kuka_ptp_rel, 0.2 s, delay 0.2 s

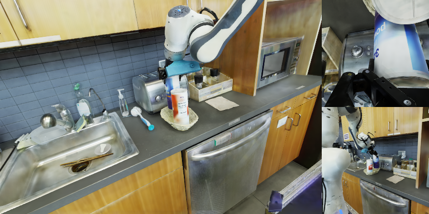R joints 22 11 1 -119 -48 150 76, 637 233 212, 55 -15 -82, 26 97 0, 75. Camera -36 613 435, 83 -37 -42, -46 -88 -14

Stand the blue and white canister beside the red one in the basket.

PTP_REL {A1 0.01, A2 0.04, A3 -0.01, A4 -0.15, A5 -0.21, A6 0.12, A7 0.26}
GRIP(34.3)
